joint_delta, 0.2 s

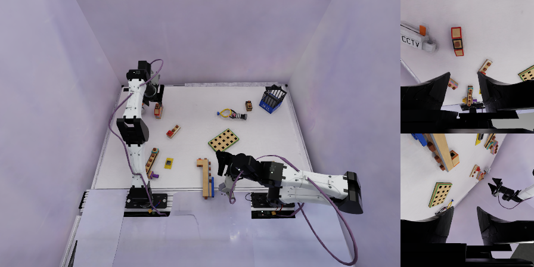R joints 71 49 35 -24 12 -103, 159 -59 176, 45 65 -61, 0 68 73, 61. L joints -1 137 147 -80 4 6, 491 295 158, 34 -7 -94, -12 -99 3, 70. Camera -178 27 953, 51 1 -86, 0 -100 -2

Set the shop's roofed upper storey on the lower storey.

R500500500500500500501 L507532469559478494501
